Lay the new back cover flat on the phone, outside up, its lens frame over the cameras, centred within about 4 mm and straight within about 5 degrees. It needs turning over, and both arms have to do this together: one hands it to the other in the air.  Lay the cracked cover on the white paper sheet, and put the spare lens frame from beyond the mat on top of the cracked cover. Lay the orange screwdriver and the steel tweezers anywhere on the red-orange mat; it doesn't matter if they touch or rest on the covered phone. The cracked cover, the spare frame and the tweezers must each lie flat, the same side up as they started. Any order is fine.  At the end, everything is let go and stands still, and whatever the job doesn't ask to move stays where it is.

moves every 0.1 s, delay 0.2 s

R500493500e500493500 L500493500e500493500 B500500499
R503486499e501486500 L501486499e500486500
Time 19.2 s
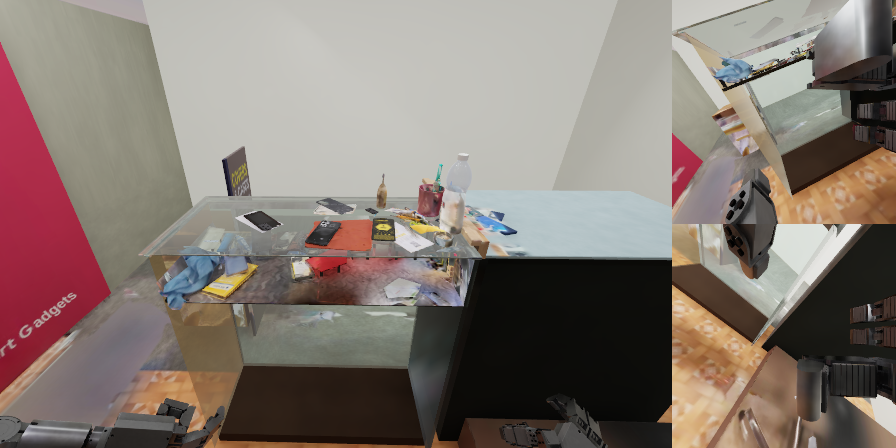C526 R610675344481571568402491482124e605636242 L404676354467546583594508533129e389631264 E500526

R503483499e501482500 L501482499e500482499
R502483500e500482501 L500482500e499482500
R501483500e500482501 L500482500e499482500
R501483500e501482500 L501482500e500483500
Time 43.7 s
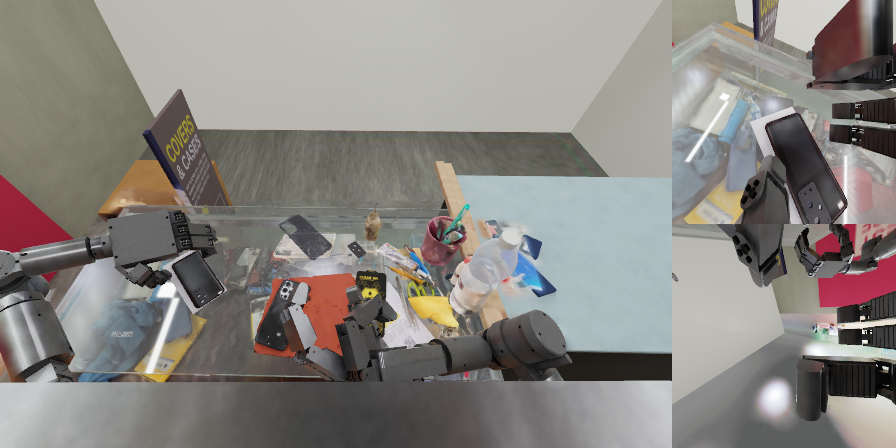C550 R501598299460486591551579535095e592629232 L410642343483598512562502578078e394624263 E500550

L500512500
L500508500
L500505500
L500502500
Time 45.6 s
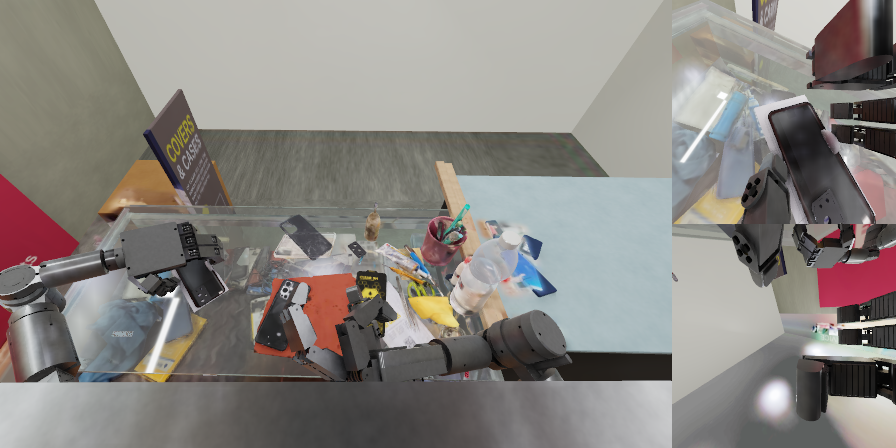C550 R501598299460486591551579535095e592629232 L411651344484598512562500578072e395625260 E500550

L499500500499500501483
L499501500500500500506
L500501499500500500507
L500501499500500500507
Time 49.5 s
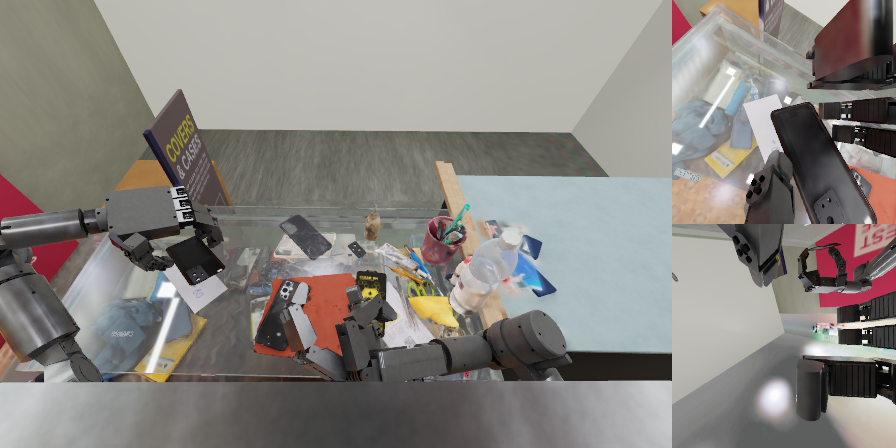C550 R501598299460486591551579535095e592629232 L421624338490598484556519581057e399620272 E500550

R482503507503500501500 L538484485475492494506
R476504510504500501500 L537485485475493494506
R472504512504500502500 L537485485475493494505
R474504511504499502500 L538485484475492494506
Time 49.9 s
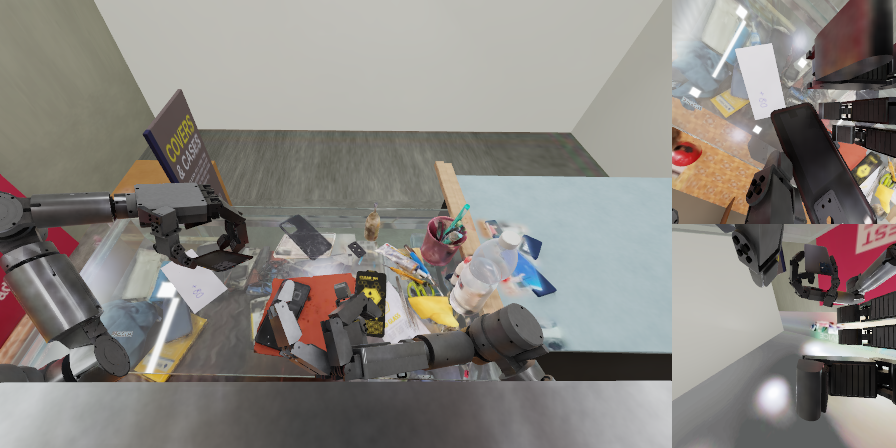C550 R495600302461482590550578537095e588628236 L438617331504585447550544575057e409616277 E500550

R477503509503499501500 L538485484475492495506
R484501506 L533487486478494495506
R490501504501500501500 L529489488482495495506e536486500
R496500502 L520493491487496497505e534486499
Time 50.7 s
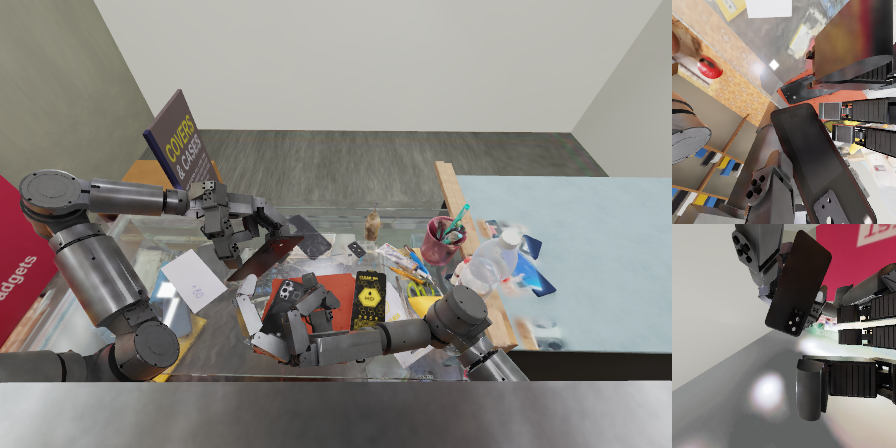C550 R482602306461475588548577543095e579626245 L462608321526542413547573549057e430607280 E500550

L500499500500500500505
L500500500500500500506
L500500500500500500507
R498499503 L500499500500500500506
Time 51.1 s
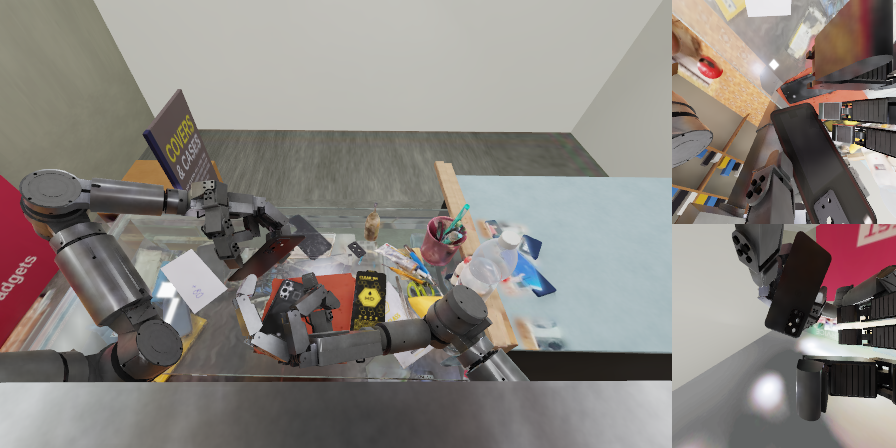C550 R482602306460475588548577543095e578625246 L462607321526542413547573549057e431606280 E500550

R497498507 L500499500500500500505
R495497513 L500500500500500500505
R493496517 L500500500500500500505
R493494518500500501495 L500500500500500500505
R493494518500500501495 L500499500500500500506
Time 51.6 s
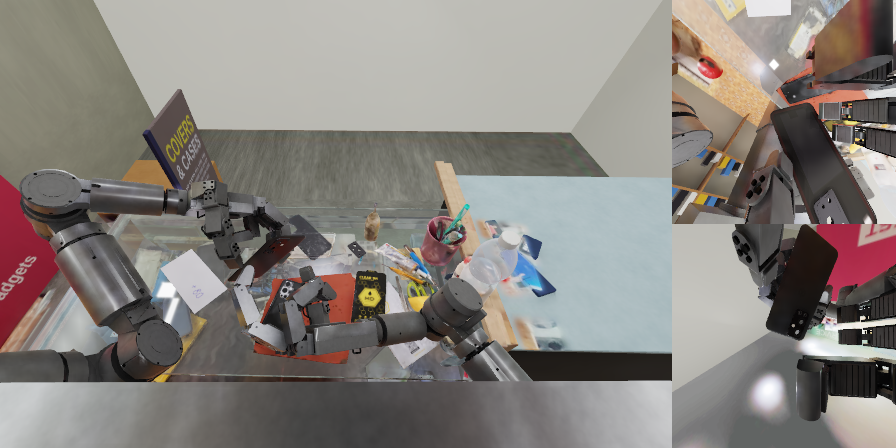C550 R480601310460475588548577543095e577624250 L462607321526542413547573549057e431606280 E500550

R494495513 L500499500500500500506
R496496509e503497513 L500500500500500500505
R498498506e506499510 L500500500500500500505
R499499503 L500500500500500500505
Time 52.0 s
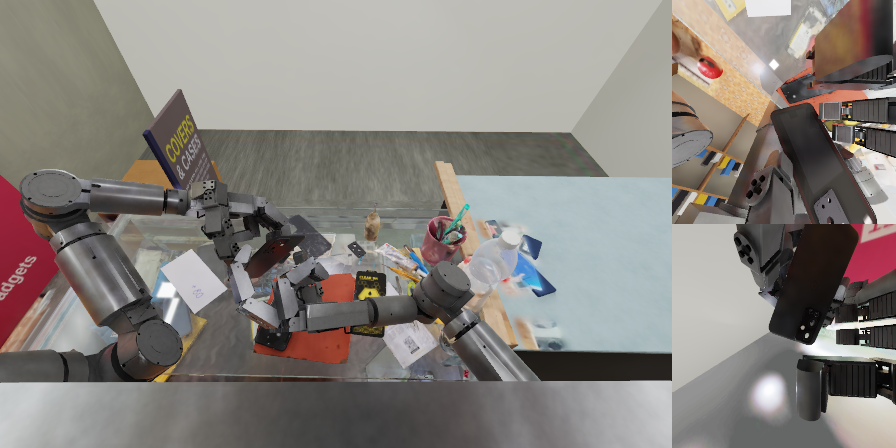C550 R478599317461475588547577543089e574622256 L462607321526542413547573549057e431606280 E500550

L500499500500500500506
L500499500500500500506
L500500500500500500505
L500500500500500500505
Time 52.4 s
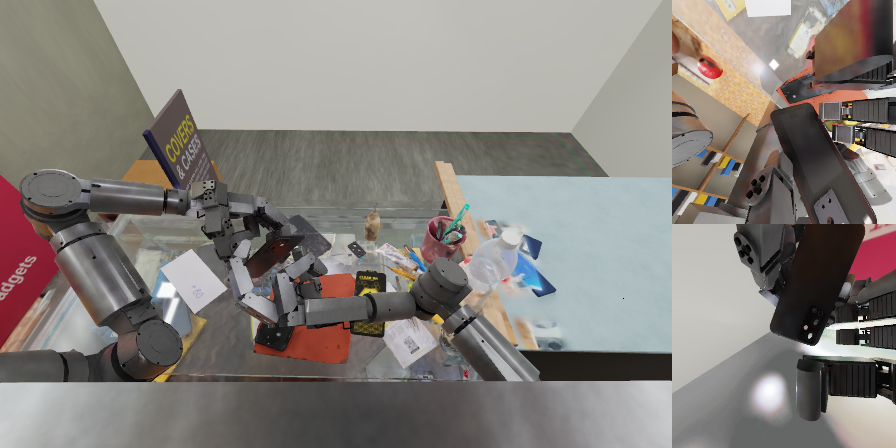C550 R477599318461475588547577543089e575621259 L462607321526542413547573549057e431606280 E500550

R500500501500500500494 L500500500500500500505
R500500501501500500494 L500499500500500500506
L500499500500500500506e513491501
L500500500500500500505e516489501
R500500500501499500495 L501498499499500499505
R500500500502499500495e504499508 L500500500500500500506
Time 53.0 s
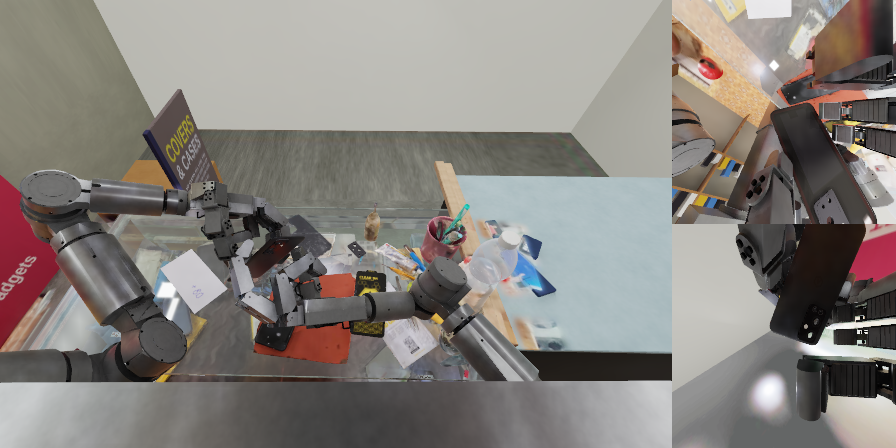C550 R477599318461474588547577543082e575621259 L462608321526542413547573549057e433605280 E500550

R500499501501500500487 L500500500500500500507
R500500501500500500488 L500500499500500500506e510493501
L500500500500500500505e508494501
L500499500500500500505
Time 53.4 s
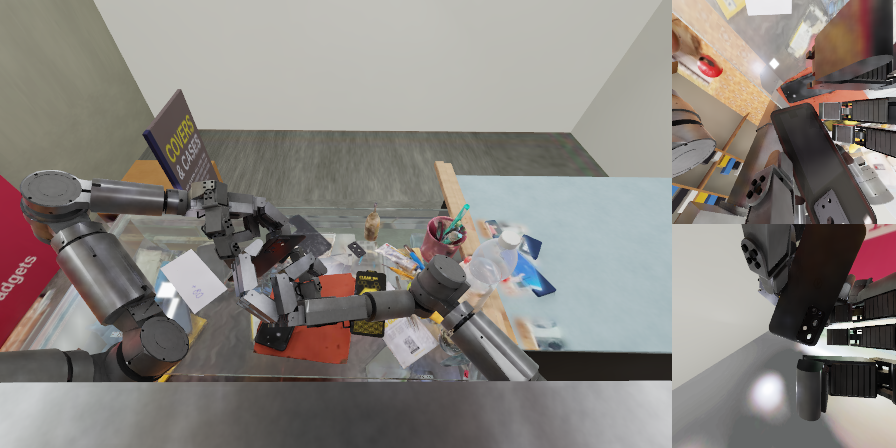C550 R477599318460473588546577544067e576621261 L462608321526541413547573549057e435604280 E500550

L500500500500500500505
L500500500500500500506
R500499500500500500490 L500500500500500500540
R500500500500500500490 L500500500500500500540
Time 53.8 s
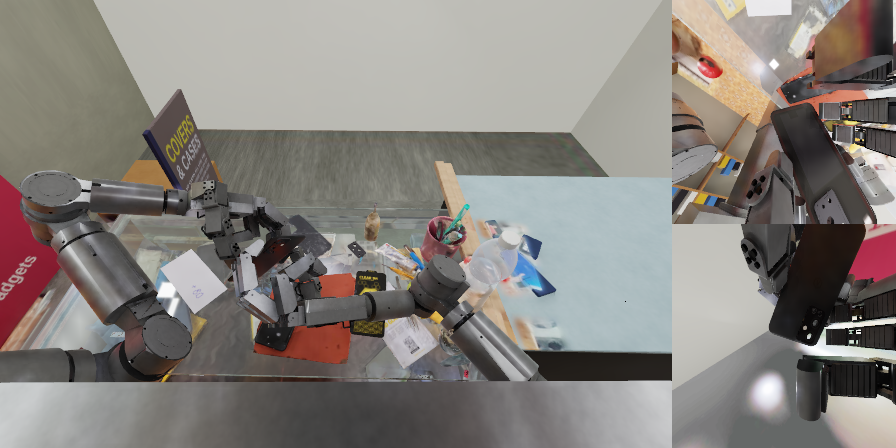C550 R477599318460473588546577545067e576621261 L462608321526541413547573549057e436603280 E500550

L500499500500500500515
L500499500500500500505
hold
hold
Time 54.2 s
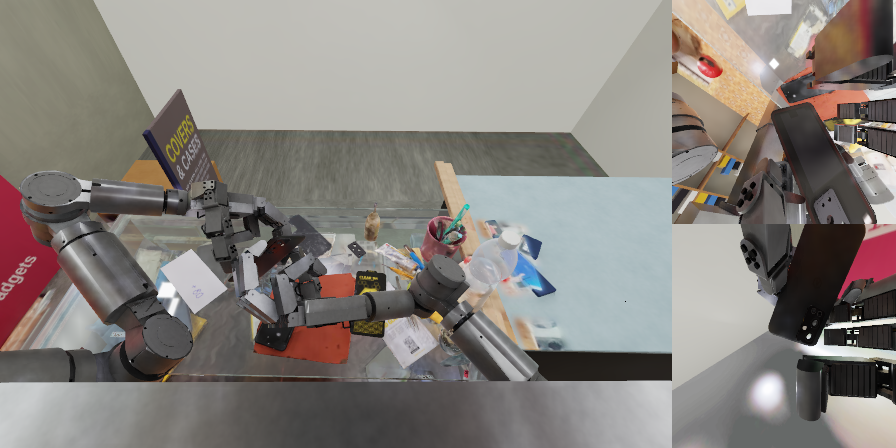C550 R477599318460473588546577545065e576621261 L462607321526541413547573549088e436603280 E500550

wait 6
L499498504
L498496508
L496492515
L493489522e498481519
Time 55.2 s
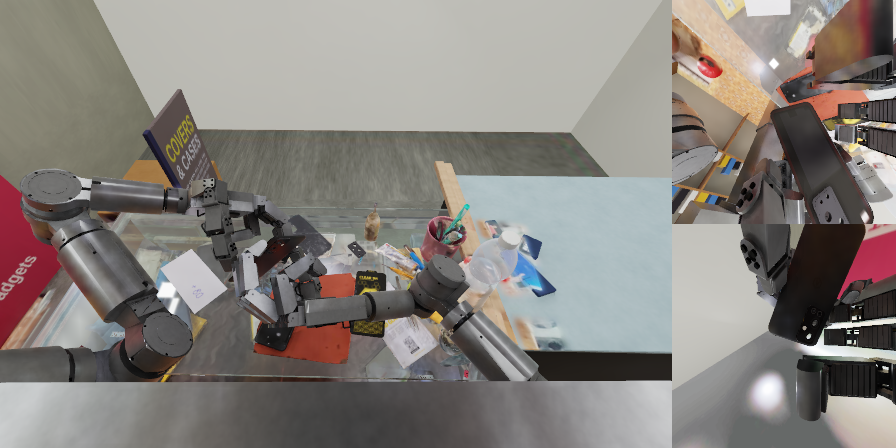C550 R477599318460473588546577545065e576621261 L462607322526541413548573549089e436602282 E500550

L490487528502501501500e496478523
L489486530504501501500
R500501500497500499500 L483491527510503502500
R500503501495500498500 L479497524515505504500
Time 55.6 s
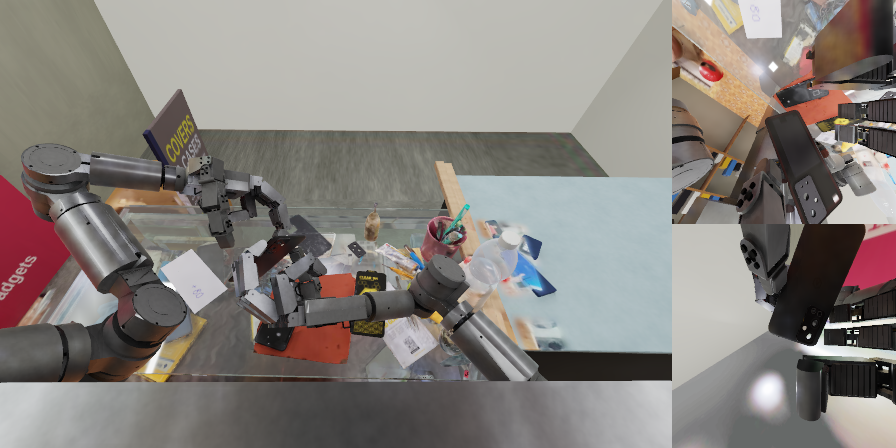C550 R477599318460473588546577545065e576621261 L459602332525543413548572550089e433595289 E500550

R500508502490500496500e510505494 L476502520520506505500
R499511502485500494500e512507491 L473505517525507506500
R499514502482501492500 L472507517526508506500
R499516503480501491500 L473508517525508506500
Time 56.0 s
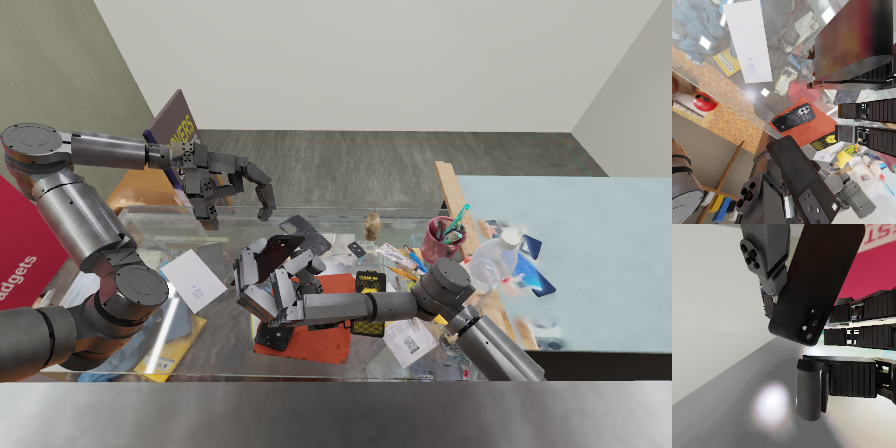C550 R477601319459487590550579535065e579623259 L449602342514567427548560564089e426594294 E500550

R500516504480501491500 L483511519523507506500
R500515504480501491500 L493515522522507505500
R500515504480501491500 L508521527519506504500
R499516504480501491500 L520525531516505504500
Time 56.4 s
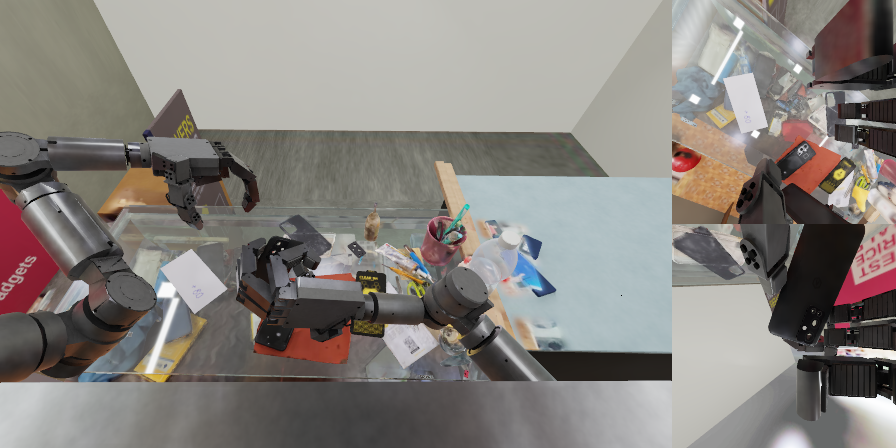C550 R476608320459522589561578509065e584625256 L440606350499590457552537577089e420598293 E500550

R499516504480501491500 L529527533515505503500
R500515505481501491500 L534528534514504503500
R500514506481501490500 L535529534514504503500
R499514506481501490500 L534530535514505503500
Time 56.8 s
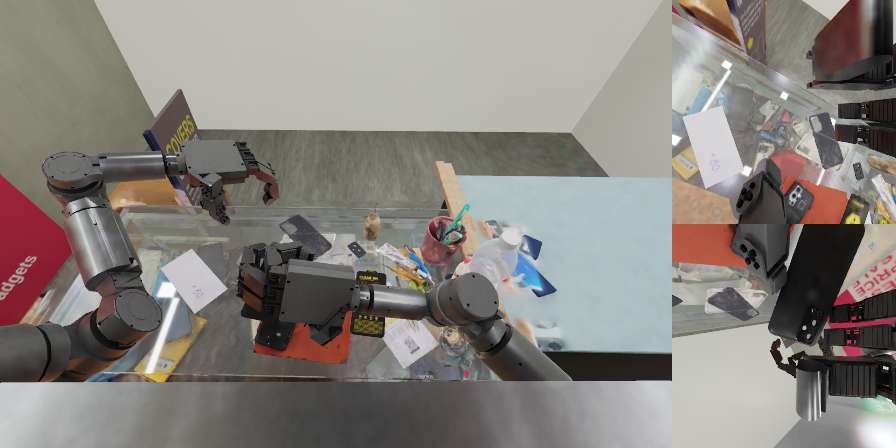C550 R475616321465556575572567483065e589625260 L448618365489598483556520580090e422601289 E500550

R499514506482501491500 L530526531511504503500
R499515506481500491500 L526522526510503502500
R499514506480500491500 L518514519507502501500
R499514505480501491500e479490510 L512509511503501500500
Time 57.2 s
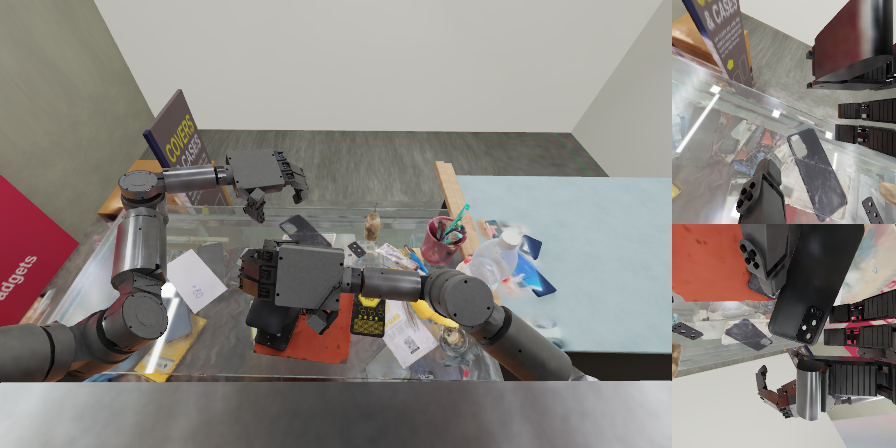C550 R475624323476582552581547464065e589622268 L462631379483598504561507579090e425601289 E500550

R498515505481501491500e479488512 L505503506
R498514505480500491500
R499512505482500492500
R498510504485500493500
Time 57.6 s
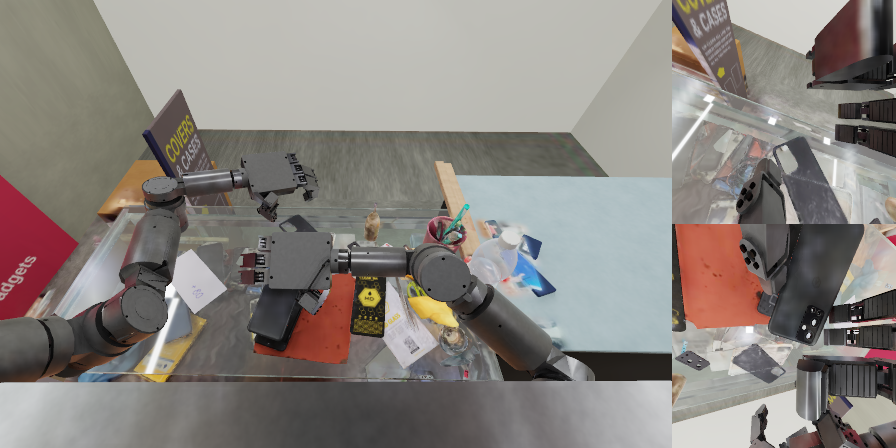C550 R474631325490597523586521453065e581618273 L466635384483598510563503578090e425599290 E500550

R499507502489500495500
R499503502494500497500
R499502501497500499500
hold
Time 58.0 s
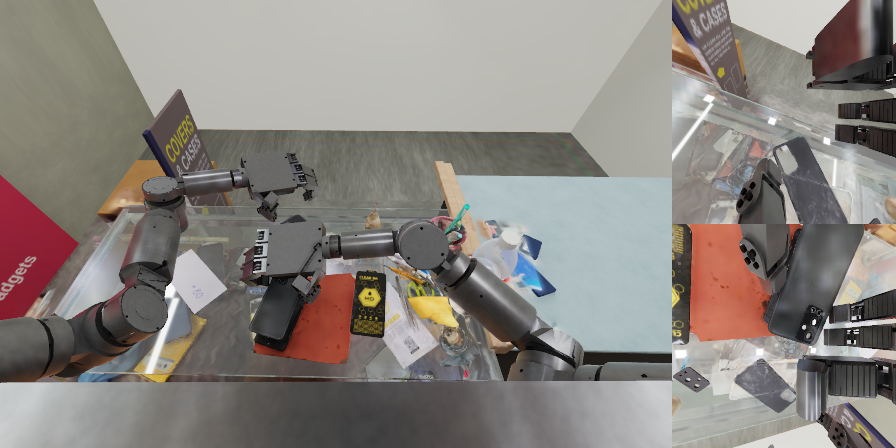C550 R474635326499600503587502450065e577612280 L466635384483598510563503578090e425599290 E500550

hold
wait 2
R500502500
R500505500
R500511500
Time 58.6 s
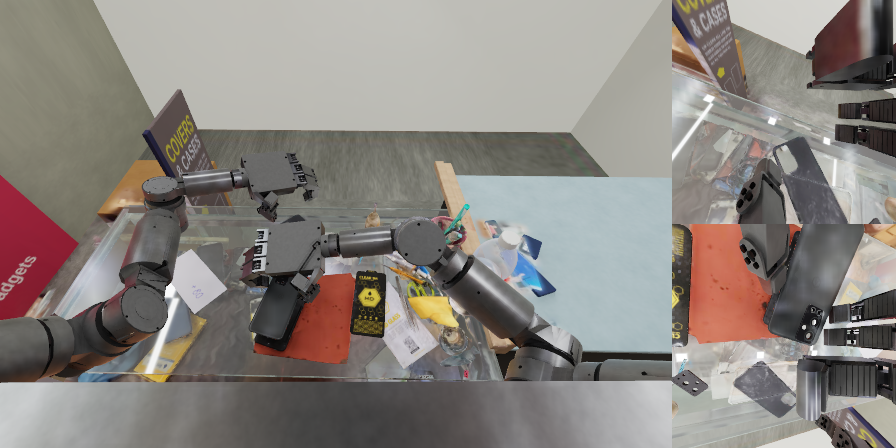C550 R474636326500600501587501450065e576611281 L466635384483598510563503578090e425599290 E500550

R500516500
R500517499
R500517499
R500514500
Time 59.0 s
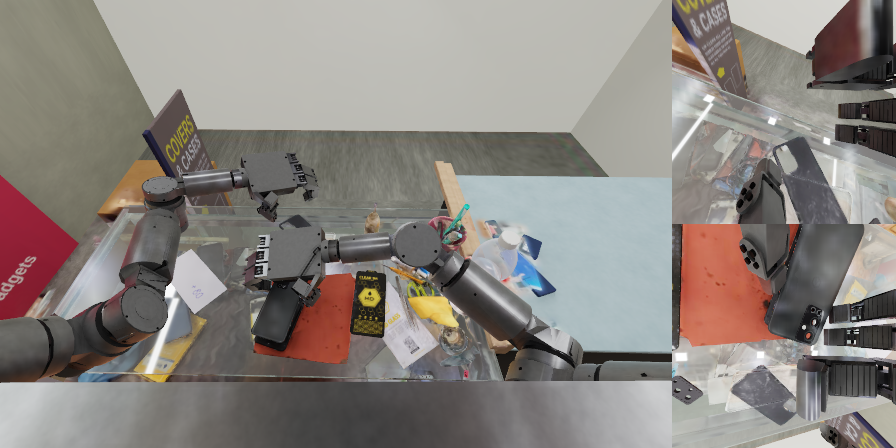C550 R474641326500600502587501450065e576612280 L466635384483598510563503578090e425599290 E500550

R500510500
R500507499
R500505499
R500503500
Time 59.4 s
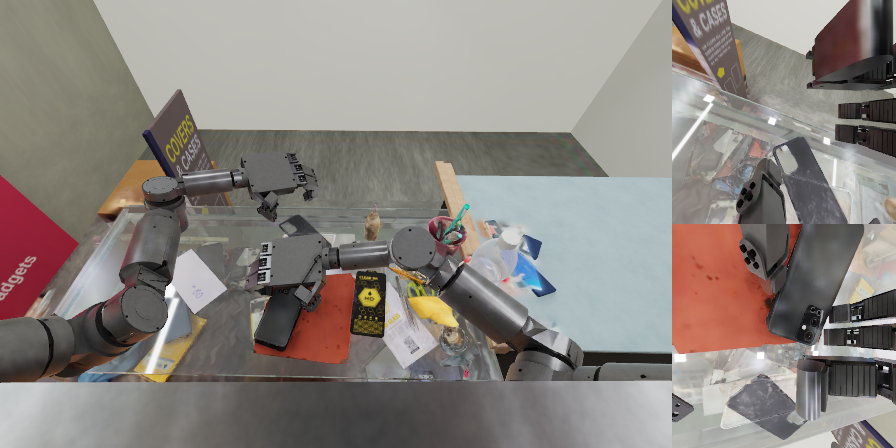C550 R474647326500600502587501450065e576612279 L466635384483598510563503578090e425599290 E500550

R500502500
hold
hold
hold
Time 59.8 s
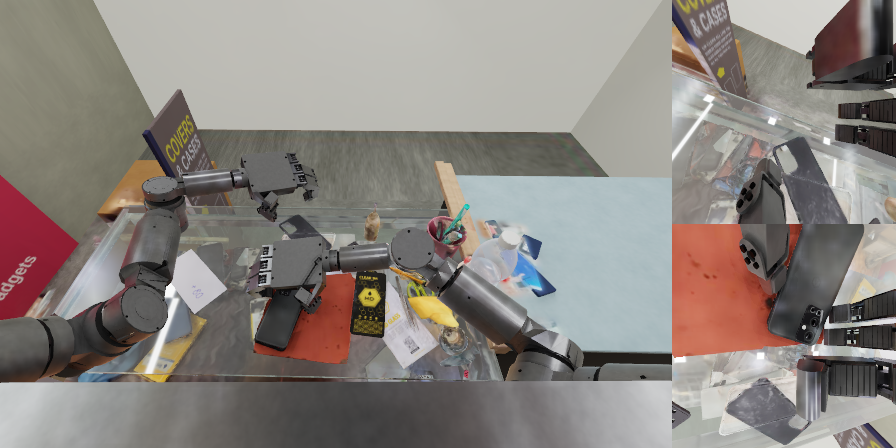C550 R474648326500600502587501450065e576612279 L466635384483598510563503578090e425599290 E500550

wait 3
R500501499
R500502499500501500500
hold
R500501499
R500501499500501500500
hold
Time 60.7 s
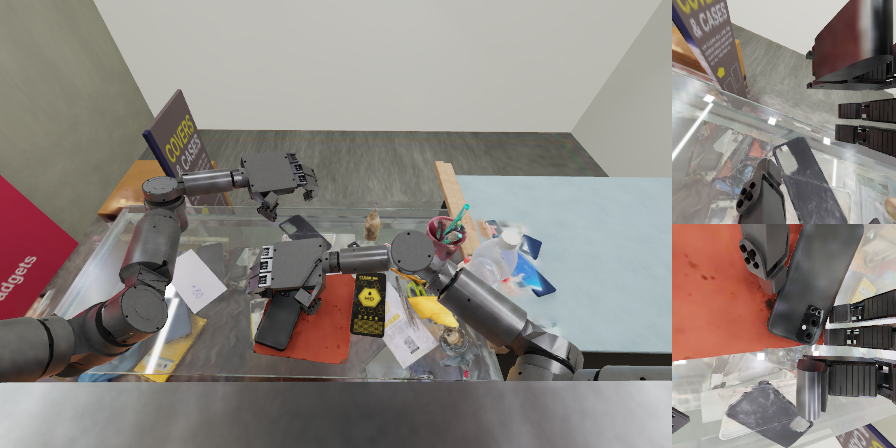C550 R474649326500600501586501449065e576613278 L466635384483598510563503578090e425599290 E500550

R500500500500500500506
R500500500500500500506
R500500500500500500512
R500499500500500500512
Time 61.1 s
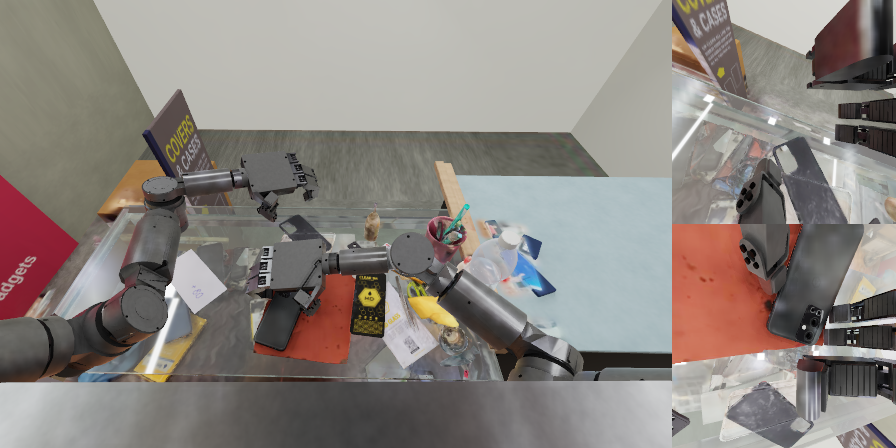C550 R474649325499600501586501449065e576613277 L466635384483598510563503578090e425599290 E500550

R500498500500500500515
R500499500500500500509
R500499500500500500510
R500499500500500500508
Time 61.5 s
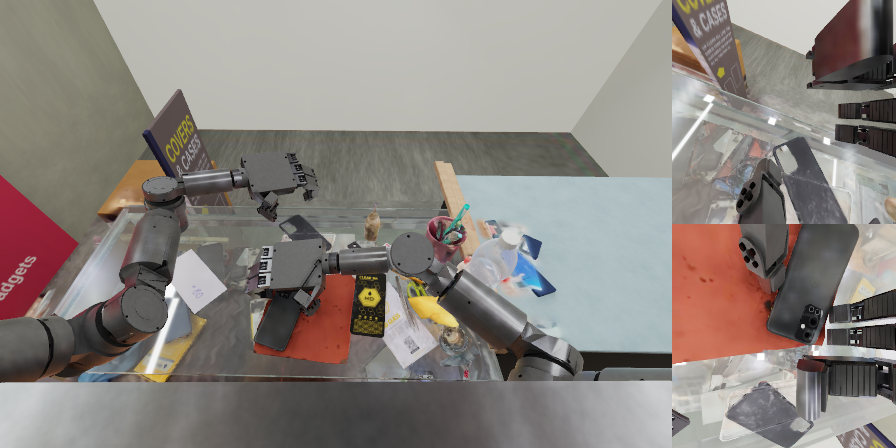C550 R474649325499600501586501449071e576613277 L466635384483598510563503578090e425599290 E500550

R500498500500500500506
hold
R500496500
R500493501
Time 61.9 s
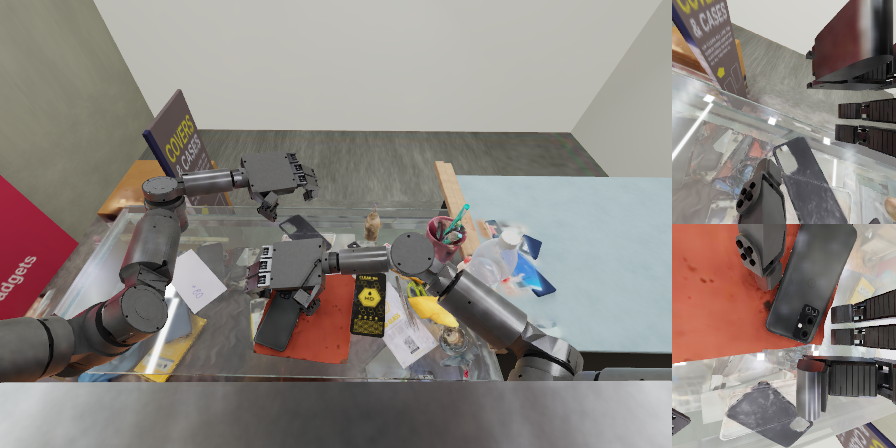C550 R474649325499600501586501448079e576613278 L466635384483598510563503578090e425599290 E500550

R501485500
R502477499
R504466497
R506457495e508497509
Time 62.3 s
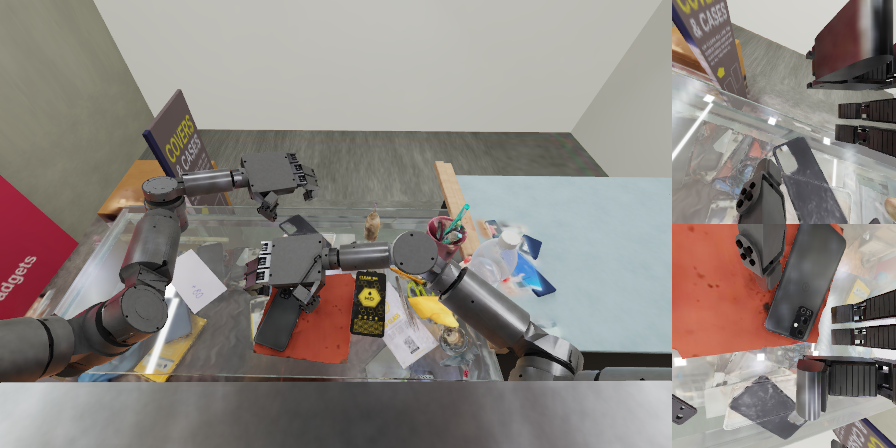C550 R474644325499600500586501448080e577613278 L466635384483598510563503578090e425599290 E500550

R507450494e507494512
R509446493
R509445493
R509445493
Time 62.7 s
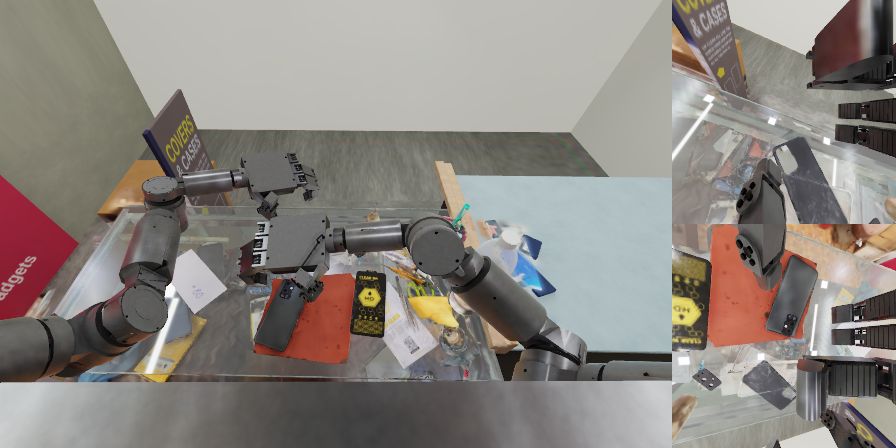C550 R477624322499600500586501448080e579611282 L466635384483598510563503578090e425599290 E500550

R514448494502500499500
R520452496
R530461501503501499500
R538468505504502498500e505492509
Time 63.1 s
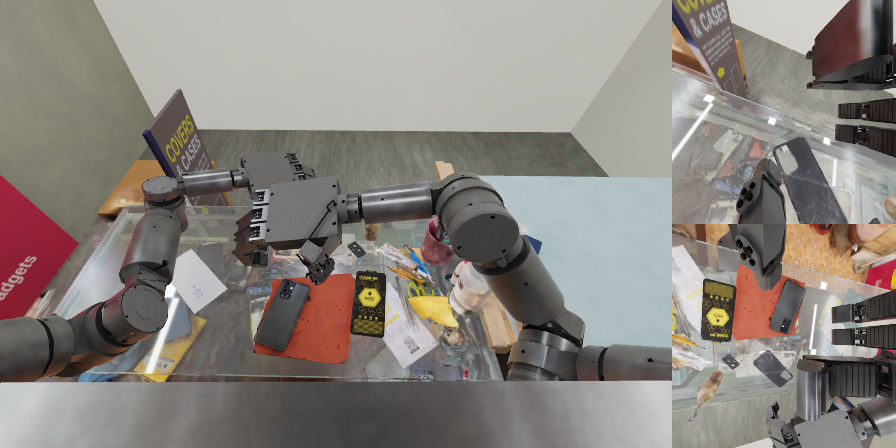C550 R482601319500600501586500448080e578606287 L466635384483598510563503578090e425599290 E500550

R547476508504503497495e508494507
R551479508503502497495
R553481509504502497495
R553480509504502497500
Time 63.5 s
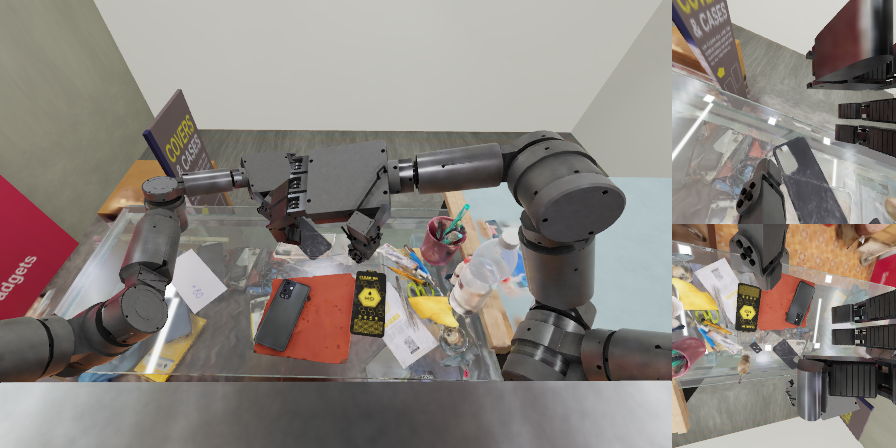C550 R500588322503600506584500446079e582602292 L466635384483598510563503578090e425599290 E500550

R553480509504502497500
R553480510504503497500e523486511
R553481510504503497494e524484510
R553480509504502497494
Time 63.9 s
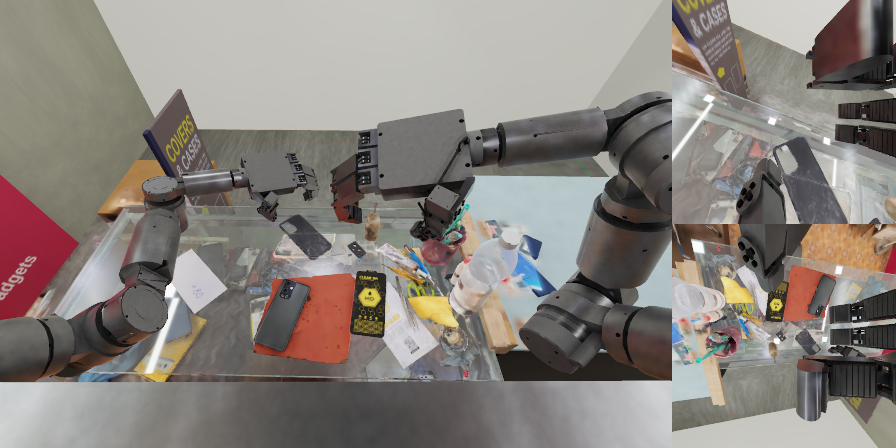C550 R523580326508599511582500443074e594597299 L466635384483598510563503578090e425599290 E500550

R553480509504502497500
R553480508504502497500
R547483507503502497495
R540485507503502498495
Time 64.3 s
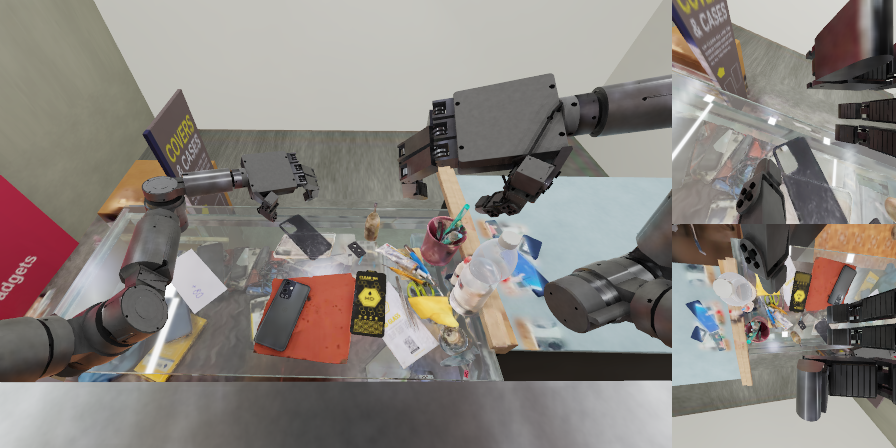C550 R547572330512598517580500440067e607589303 L466635384483598510563503578090e425599290 E500550

R528489505e525487499
R517493503501501499500e519490499
R508496501
R502499500
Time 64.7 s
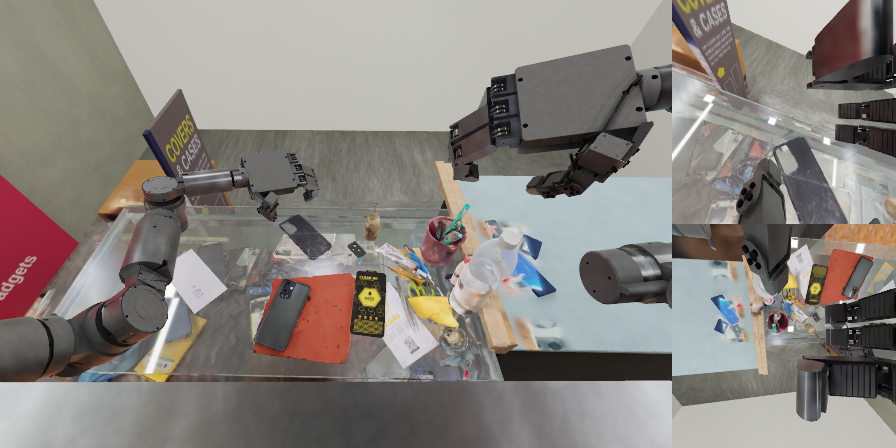C550 R562566333516597520579500438061e618583303 L466635384483598510563503578090e425599290 E500550

hold
hold
L501506499
L501512499
L501520499
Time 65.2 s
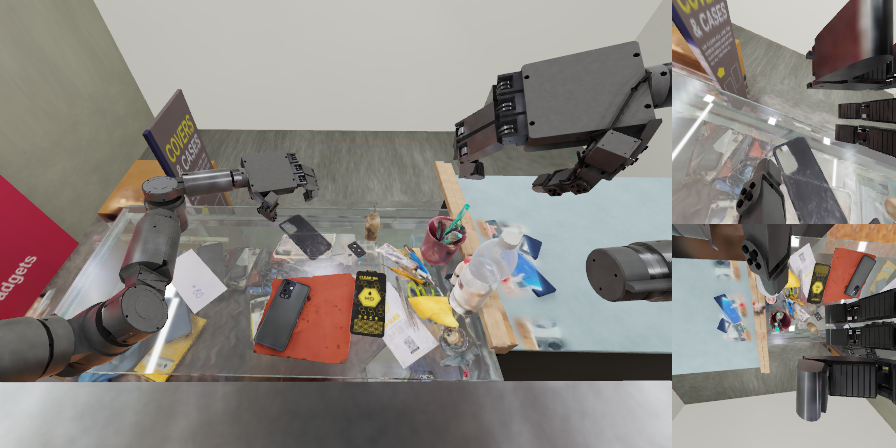C550 R563566333516597521579500438061e619582303 L466635384483598510563503578090e425599290 E500550

L502526498500499500500
L502526498
L501525498
L501517499500500500496
